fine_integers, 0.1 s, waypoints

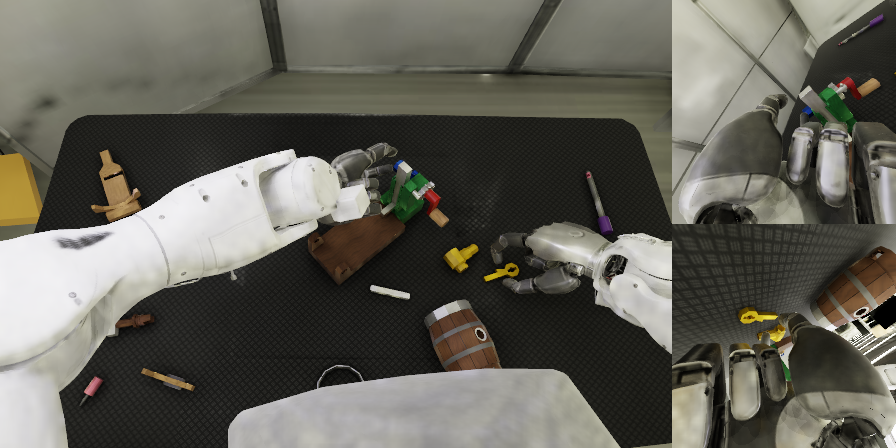R 443 -232 33, -11 49 -86, -98 -19 1, 30, tips -41 -78 199, -37 -113 198, -18 -77 99, 1 -78 93, 19 -85 82. L 585 -31 150, 43 -90 -5, -3 5 -100, 36, tips -49 76 197, -47 119 198, -21 74 101, -1 77 95, 18 83 84. Camera 176 52 786, 42 0 -91, 1 -100 0
44342,-23244,3287,-21226,17583,5862,3003,-4103,-7772,19886,-3719,-11251,19818,-1847,-7689,9923,126,-7829,9317,1908,-8482,8204,58496,-3123,15017,-4659,20372,-19332,3550,-4853,7598,19740,-4689,11946,19838,-2097,7423,10136,-101,7677,9468,1758,8294,8361

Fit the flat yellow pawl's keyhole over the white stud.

44085,-22154,1611,-21223,17543,5904,2629,-4036,-7907,19834,-3710,-11222,19808,-1847,-7689,9923,126,-7829,9317,1908,-8482,8204,58506,-3079,14973,-4624,20406,-19265,3860,-4842,7617,19734,-4677,11917,19830,-2097,7423,10136,-102,7677,9468,1751,8306,8351
